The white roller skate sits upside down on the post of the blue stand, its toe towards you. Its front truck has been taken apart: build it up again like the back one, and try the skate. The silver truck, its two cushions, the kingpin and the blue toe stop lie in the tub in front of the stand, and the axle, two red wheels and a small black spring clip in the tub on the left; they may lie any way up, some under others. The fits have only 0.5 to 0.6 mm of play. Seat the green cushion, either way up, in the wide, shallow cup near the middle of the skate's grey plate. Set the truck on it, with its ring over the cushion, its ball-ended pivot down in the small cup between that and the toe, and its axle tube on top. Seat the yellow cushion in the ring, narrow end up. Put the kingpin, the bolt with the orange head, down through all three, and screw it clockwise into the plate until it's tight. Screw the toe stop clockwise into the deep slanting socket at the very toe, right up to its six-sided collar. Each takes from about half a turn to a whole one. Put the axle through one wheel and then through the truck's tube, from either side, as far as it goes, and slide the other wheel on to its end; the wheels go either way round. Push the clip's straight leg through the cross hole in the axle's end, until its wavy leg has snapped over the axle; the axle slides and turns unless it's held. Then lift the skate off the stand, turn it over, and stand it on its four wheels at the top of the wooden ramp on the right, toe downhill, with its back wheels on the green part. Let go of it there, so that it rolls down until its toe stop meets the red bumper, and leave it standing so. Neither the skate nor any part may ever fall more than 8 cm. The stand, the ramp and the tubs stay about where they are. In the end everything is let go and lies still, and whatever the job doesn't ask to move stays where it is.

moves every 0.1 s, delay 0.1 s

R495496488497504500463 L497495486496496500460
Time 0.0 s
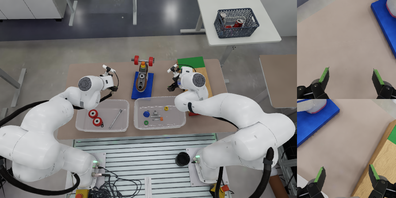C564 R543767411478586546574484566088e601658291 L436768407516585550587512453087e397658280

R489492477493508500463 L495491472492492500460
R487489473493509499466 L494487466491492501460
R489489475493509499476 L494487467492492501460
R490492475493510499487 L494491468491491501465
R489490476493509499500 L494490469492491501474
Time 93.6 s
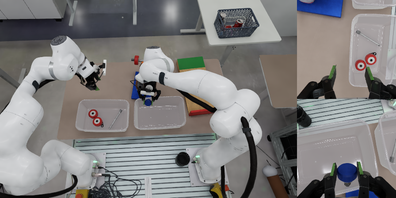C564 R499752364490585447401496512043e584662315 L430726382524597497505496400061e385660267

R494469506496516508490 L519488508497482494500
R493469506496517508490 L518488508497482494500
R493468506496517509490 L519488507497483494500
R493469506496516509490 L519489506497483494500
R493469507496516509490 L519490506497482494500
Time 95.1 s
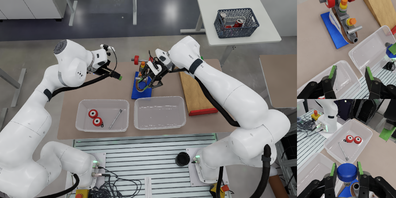C564 R490713373428560464441475577043e598658294 L458711386547586517578468447061e389662260

L518498489498482494500
L518497489498482495500
L518497489498482495500
L518498489497482494500
L518498489497482494500
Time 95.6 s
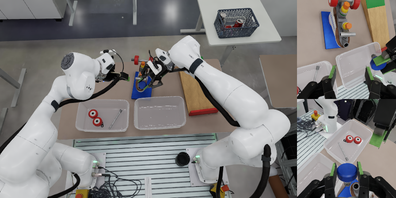C564 R490713373428560464441475577043e598658295 L469709380549582530587456479061e391665250

L517499489498482495500
L518498489498481495500
L517498489498481494500
L517498490498482494500
L517499490498483495500
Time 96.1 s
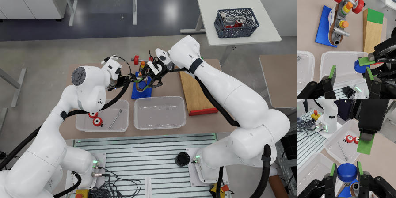C564 R490713373428560464441475577043e598658295 L480707374546579542583446511061e396669242

L515499491498485496500
L509499494498489497500
L507502499499492498500
L506505502499495499500
L507506503500496499500
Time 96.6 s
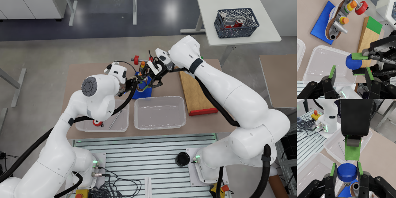C564 R490713373428560464441475577043e598658295 L486707371541578548576442529061e401672237

L506505503500496499500
L506505503500496499500
L506506502500496499500
L505505503500496499500
L503504502
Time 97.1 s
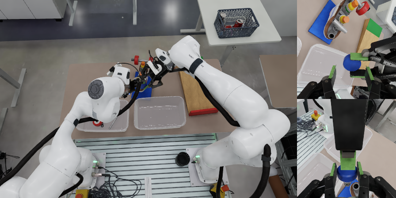C564 R490713373428560464441475577043e598658295 L490710371540577550572440535061e404673237

L501502502
L500500502
L499500502
L499501502
L499501502
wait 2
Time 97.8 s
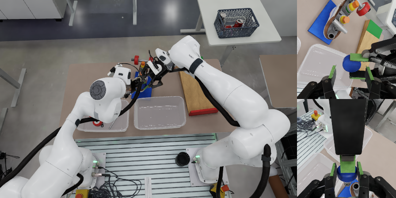C564 R490713373428560464441475577043e598658295 L490710372539577550572440536061e405673237

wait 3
L503504503
L506508505
L508509506499500501500
L505505504
L503502503
L502504503
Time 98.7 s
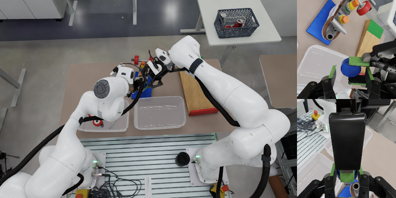C564 R490713373428560464441475577043e598658295 L492713374539578550572441536061e407671240

L503506504
L503506505
L503505504
L502503502
hold
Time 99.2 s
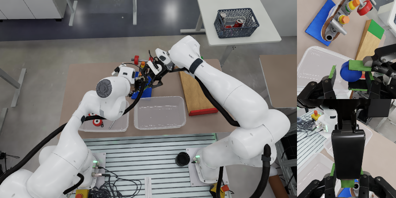C564 R490713373428560464441475577043e598658295 L494716376538578550572441536061e408670242

L500499499500500500460
L500499499500500500460
L500499499500500500460
L499500499500500500460
L499500499500500500460
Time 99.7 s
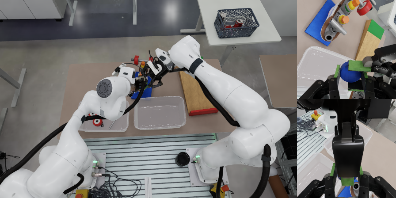C564 R490713373428560464441475577043e598658295 L494716376538578550572441536044e408670243

L499500499500500500460
L500500500500500500460
hold
hold
R500500500500501500516
R500500500500501500516 L500500500
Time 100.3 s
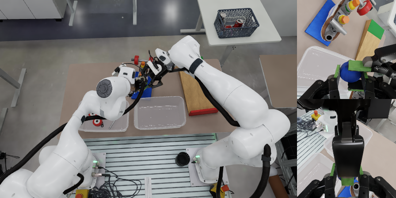C564 R490713373428560464441475577043e598658295 L494716376538578550572441536044e408670242

R500500500500501500516
R500500499500500500509
R511491503
R523483509
R525482509
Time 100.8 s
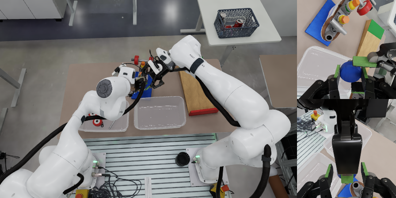C564 R493711375428560465441475577059e599658294 L494716376538578550572441536044e408670242

R526490506501499496500 L495509505501495501490
R528498504503499492500 L491517511501491502490
R534496505504500491500 L489521513502489503490
R536499503504500491500 L492520511502490503490
R534507502504500490500 L493520508502490503490
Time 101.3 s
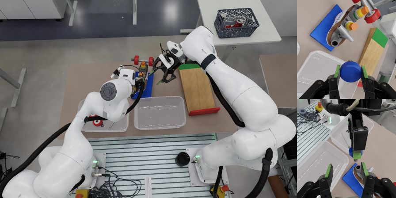C564 R508706379434568467439477576059e601658291 L490722379530578554569443544044e412671242

R535509502504500490500 L493522508503489503490
R535512502504500490500 L495523507503489502490
R534515502505500489500 L496524505503489502490
R532518502505500489500 L497525504503490502490
R531518503505500490500 L497524508503491502490
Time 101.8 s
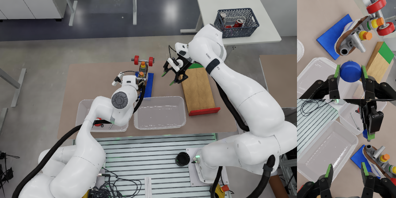C564 R526712381448581474435482574059e603658287 L488734382516577561562444555044e422675240

R531520503504500490500 L499525510502492502490
R531521503504500490500 L500525512502493502490
R531521503505500490500 L501514508501496501490
R531520502505500490500 L502504503
R531521502505500490500 L501498500
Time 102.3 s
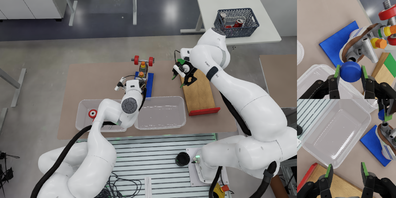C564 R540721383461590480432487573059e604658283 L487745386507576565557444560044e431678241

R530522503505500490500
R530522503505500490500
R530521502505500490500
R530520503505500490500
R531520503505500490500
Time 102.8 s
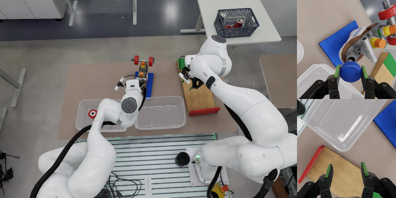C564 R556732384478597488431493572059e605659277 L487744386507576565557444560044e430678241

R528519503504500491500
R518512502503500494500
R514510502503500495500
R514509501503500495500
R515510501503500495500
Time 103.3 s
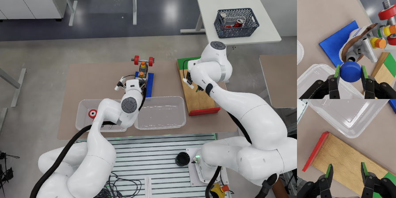C564 R568741386491599495430497571059e604660274 L487745386507576565557444560044e430678241

R511508501502500496500
R509505502501500497500
R508505501501500497500
R507504502
R506505501502500498500
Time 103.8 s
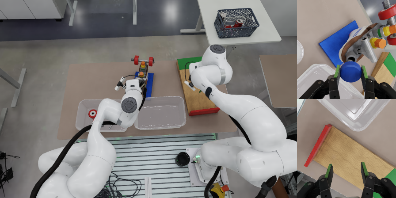C564 R573744387496600497430499571059e604661273 L487745386507576565557444560044e430678241

R507504501502500498500
R506504500502500497500
R503502501
hold
hold
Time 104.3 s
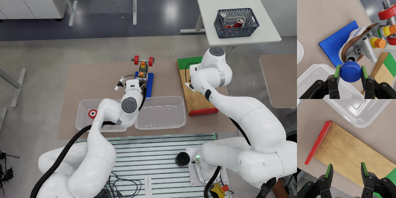C564 R576746387500600500430500571059e604661272 L487745386507576565557444560044e430678241

hold
Le491491507
Le482482515
Le474475521
Le473477522
Le474480522
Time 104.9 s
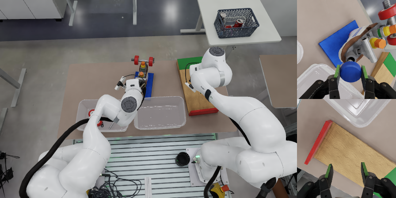C564 R576746387500600500430500571059e604661272 L487745386508576564557444560044e425673246

L501502499e472479526
L500503501e469477532
L500503502e469479535
L500503500e468481534
L500503500e469484535
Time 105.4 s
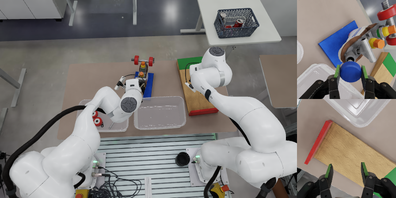C564 R576746387500600500430500571059e604661272 L487744386508576565557444560044e413665256

L499504502e469485538
L500505502e469487540
L499505502e470489540
L499504502
L498504503
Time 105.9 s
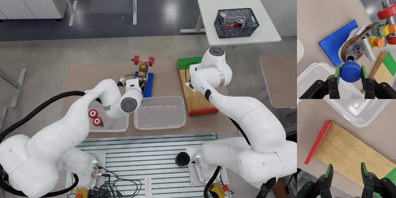C564 R576746387500600500430500571059e604661272 L487743385508576564557444560044e401660267

L499505502
L500505501
L500503501
hold
hold
